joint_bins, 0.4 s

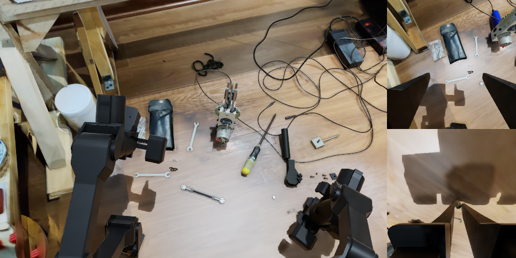R joints -15 84 42 -47 -10 95, 220 -235 30, 6 17 -98, -94 33 0, 10. L joints 14 54 61 -67 4 7, 216 251 218, 50 5 -87, 10 -99 0, 86. Camera -54 -2 910, 45 16 -88, 32 -95 -1

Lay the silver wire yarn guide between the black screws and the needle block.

119 128 133 121 128 119 18 128 128 128 128 128 128 255
